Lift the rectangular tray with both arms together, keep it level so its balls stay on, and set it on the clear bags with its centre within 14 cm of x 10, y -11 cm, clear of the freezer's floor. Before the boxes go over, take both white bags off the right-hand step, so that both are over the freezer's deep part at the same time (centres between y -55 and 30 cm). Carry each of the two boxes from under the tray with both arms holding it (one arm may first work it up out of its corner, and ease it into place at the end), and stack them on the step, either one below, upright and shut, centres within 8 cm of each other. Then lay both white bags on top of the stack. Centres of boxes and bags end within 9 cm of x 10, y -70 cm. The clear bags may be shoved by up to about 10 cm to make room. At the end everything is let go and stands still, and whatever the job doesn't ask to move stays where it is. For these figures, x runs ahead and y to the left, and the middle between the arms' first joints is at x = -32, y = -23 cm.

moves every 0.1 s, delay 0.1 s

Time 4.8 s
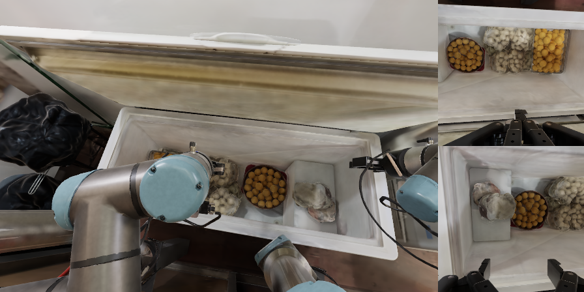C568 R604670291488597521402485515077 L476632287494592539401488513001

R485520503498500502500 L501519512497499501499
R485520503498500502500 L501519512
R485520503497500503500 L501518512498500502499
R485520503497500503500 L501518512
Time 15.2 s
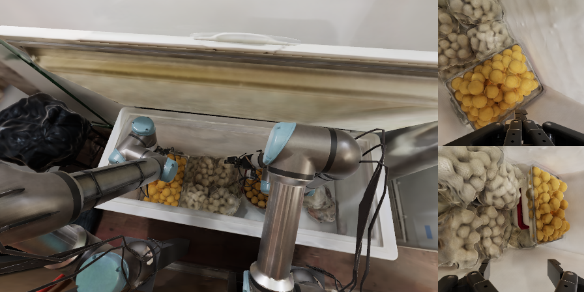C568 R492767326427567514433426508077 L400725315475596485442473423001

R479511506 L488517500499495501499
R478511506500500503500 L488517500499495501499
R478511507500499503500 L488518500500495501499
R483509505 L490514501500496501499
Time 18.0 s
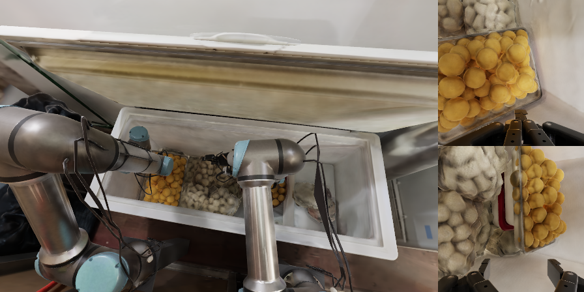C568 R457783336419557514443418503077 L382754313476594474465467412001

R478509506501499503500 L489519499499495501499
R478509506 L489519499499495501499
R477509506 L488519499499495501499
R479509505 L489517499499496501499
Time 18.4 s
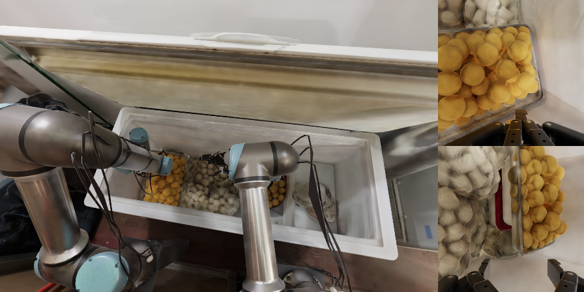C568 R452785338418555514445417502077 L380758313476593472468466411001

R479509505500499502500 L489517499499496501499
R479509505 L489518499499496501499
R479509506501499503500 L489518499500495501499
R478509506 L489519498500495501499
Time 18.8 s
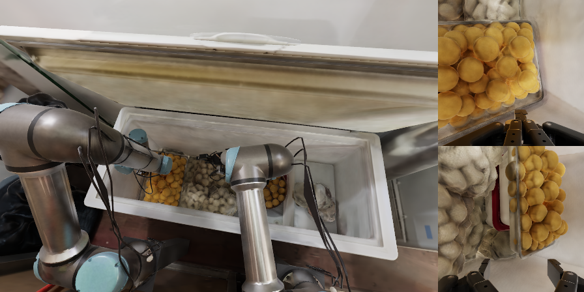C568 R447788339417554513446416502077 L377762313477593471472465411001

R478509506 L489519498500495501499
R479509506501499502500 L489518498499495501499
R480508505 L489517499499496501499
R484506504 L492513499499497501499
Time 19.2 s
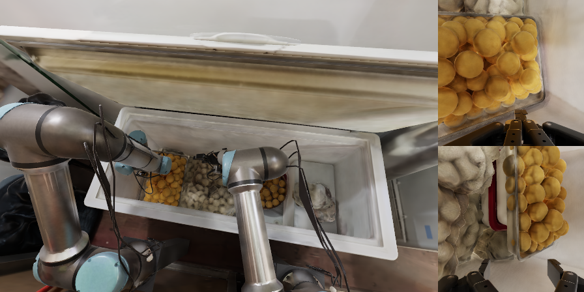C568 R442790341416552513447415501077 L375766312477592470476464410001

R486506504500500502500 L492512499
R487505503 L493511499500497501499
R487505503 L493511499
R487505503500499502500 L493511500
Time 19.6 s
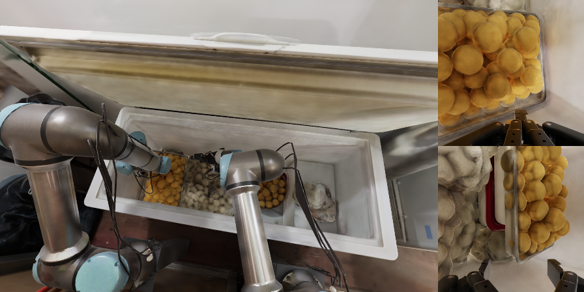C568 R439791342415551513448414501077 L373769312477592469478464409001

R488505503 L493510500500497500499
R489505503 L494509500
R490505502 L494509500
R491504502 L495508499499498500499
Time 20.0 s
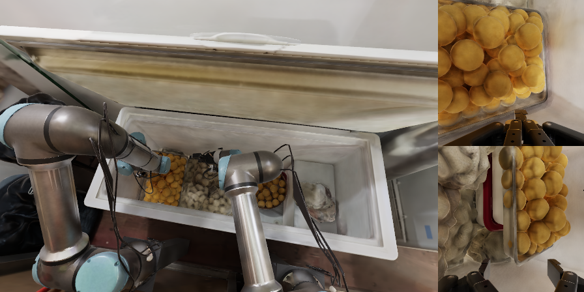C568 R436792342414550513449414500077 L371771312478592468480464409001

R492504502 L496507499
R493503502 L496507499
R493503501501500501500 L497506499499498501499
R494503501 L497506499
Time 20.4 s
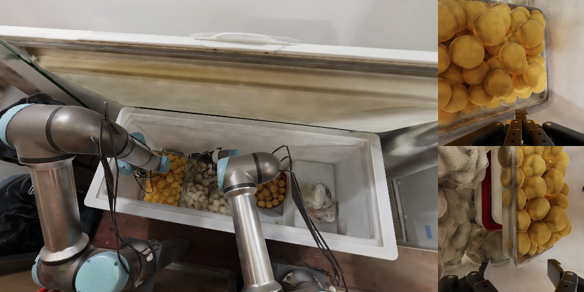C568 R434793343414550512450414500077 L371773312478592467481463409001

R494503501 L497505499
R495502501 L497505499
R495502501 L497504499
R496502501 L497504499
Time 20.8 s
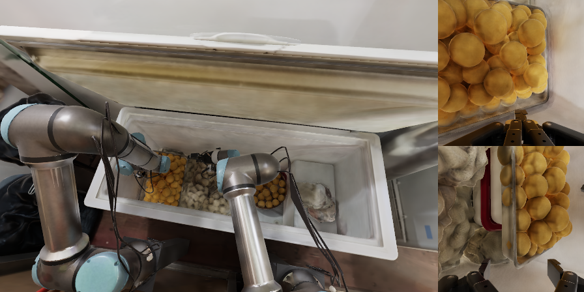C568 R433794343414549513450413500077 L370774312478592467482463409001

R496502501 L497504500
R496502501 L497504500500499500499
R496502501 L497504500
R496502501 L497504500
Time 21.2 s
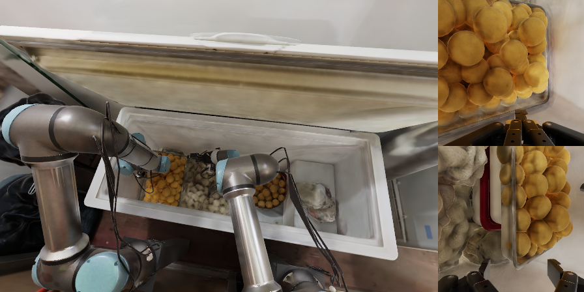C568 R432794344414549513450413499077 L370775312478592467483463409001

R496502501 L498504500
R496502500 L498504500500499500499
R496502500 L498504500
R496502500 L498503500
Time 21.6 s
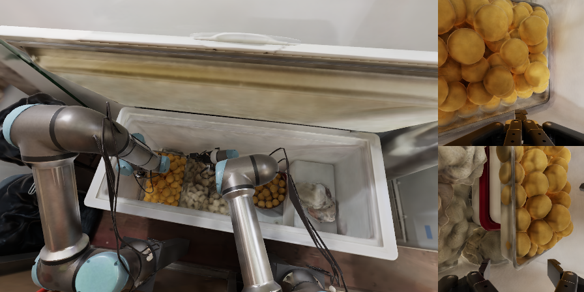C568 R431794344414549513451413499077 L369776312478592466483462409001

R497501500 L499502500
R498501500 L499502500
hold
hold
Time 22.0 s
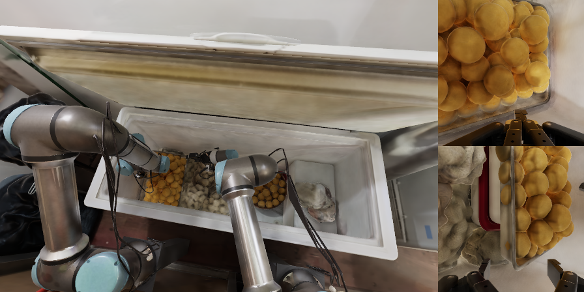C568 R430795344414549513450413499077 L369776312478592466484462409001

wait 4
R496502501 L499505497
R492504501 L498510495
R490505502 L497514494
R488506502 L497517492
R486507502 L496519491
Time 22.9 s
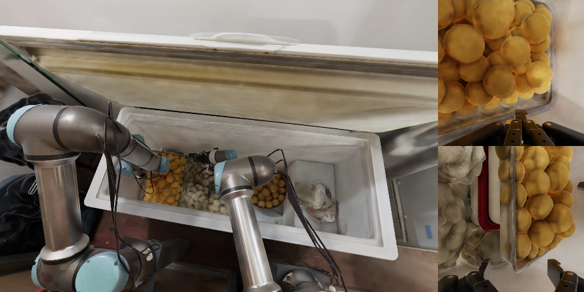C568 R429795344414549513450413499077 L368779311478592466484463409001

R485508502 L496521491
R484508502 L496522491
R484508502 L496521491
R484508502 L496521491
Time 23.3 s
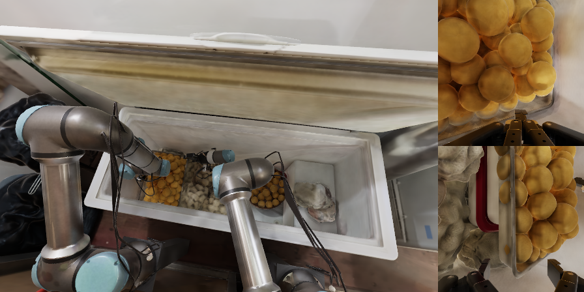C568 R425797345414549513450413499077 L367783309478592466484463409001

R483509503 L495522491
R482509503 L495522491
R484509502 L496520493
R484509502 L496519493
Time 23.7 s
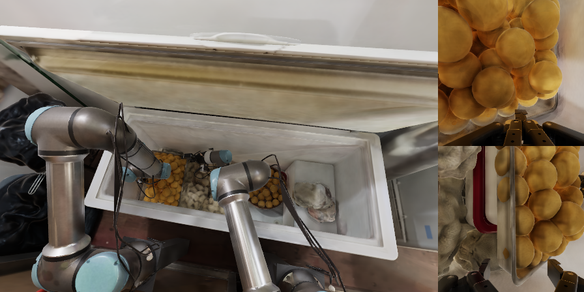C568 R421799345414549513450413499077 L367789306478592466484463409001

R483509502 L497519493
R483509503 L500514494
R482510503 L503510495
R486507502 L505506497
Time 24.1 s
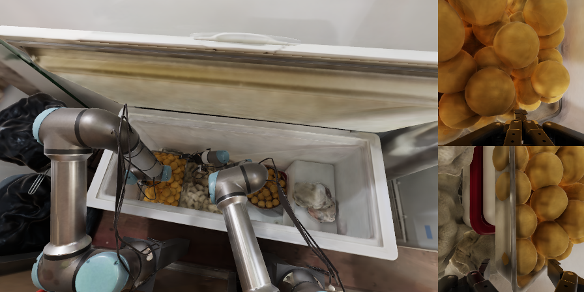C568 R417802346414549513450413499077 L366793305478592466484463409001

R491505501 L507504498
R495503501500499501460 L508502498
R498502500500499501460 L508501498
R499501500500500500460 L507501498
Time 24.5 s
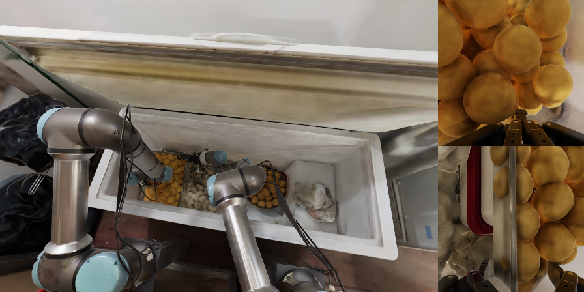C568 R414803346414549513451413499077 L367794304478592466484463409001

L505500499
R500502500499500500460 L504500500
R500501499499500500460 L503500500
R502501499499500500460 L504500500
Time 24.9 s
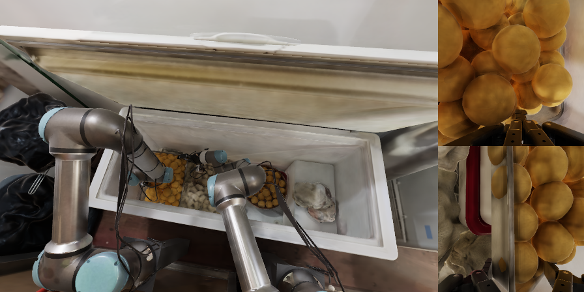C568 R414803347413548513451413499070 L368794304478591466484462409001

R503500498 L506501500
R506500498 L508501500
R508500498 L510501500
R509500498 L511501500
R510499498 L512501500
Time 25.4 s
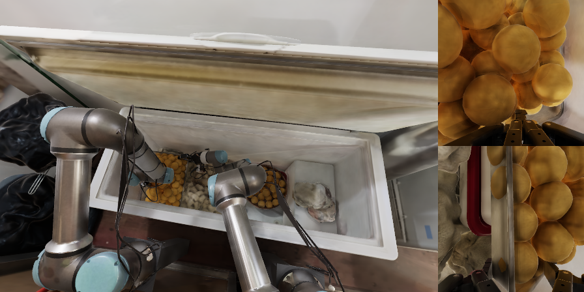C568 R415803346413548512451413499070 L369794303478591466484462409000

R510499498 L513501500
R510499498 L513501500
R510499499 L513501500
R510499499 L513501500
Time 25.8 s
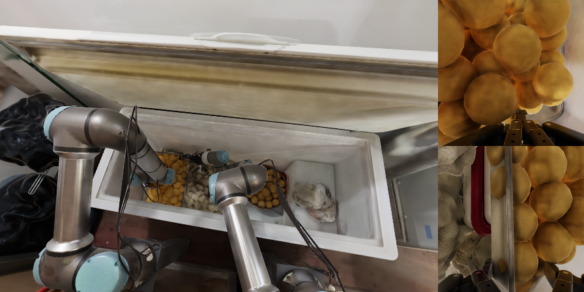C568 R417803346413549512451413499070 L371795303478591466484462409000

R510500499 L513501499
R511500499 L513501499
R511500499 L513501499
R511499499 L512501499
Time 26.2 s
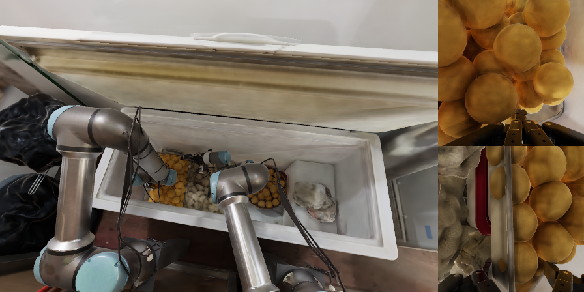C568 R420804345413549512451413500070 L374795303478591466484462409000

R511499499 L513501500
R510499499 L512501500
R510499499 L512501499
R510499500 L512501499
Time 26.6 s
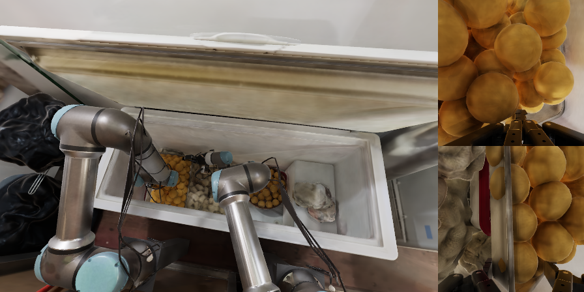C568 R422804344413549512451413500070 L376795302478591466484462409000

R511499500 L513501499
R511499500 L513502499
R511499500 L513502499
R510499499 L513501499
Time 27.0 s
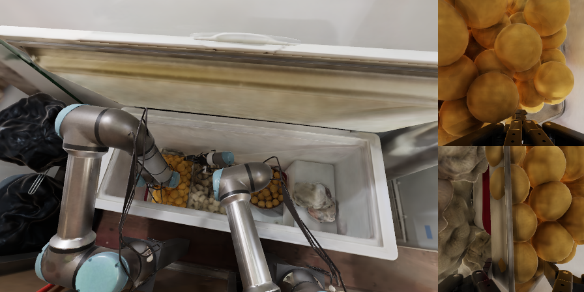C568 R425804344413549512451413500070 L379796302478591466484462409000

R508499500 L510501500
R505498500 L508500500
R503498501 L506495503
R502498501 L505489505
